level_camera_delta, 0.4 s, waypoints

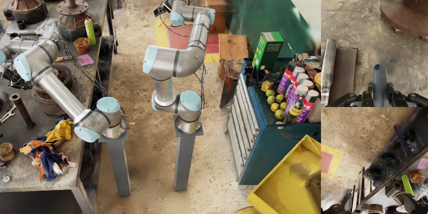R 13 882 1545, -38 72 58, -85 -2 -53, 88. L -862 1271 1315, 50 87 1, 2 1 -100, 26. Camera 1317, 0 74 67, 100 -1 0

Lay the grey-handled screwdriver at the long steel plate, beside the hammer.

R499500500500500500500 L500520500500500500474
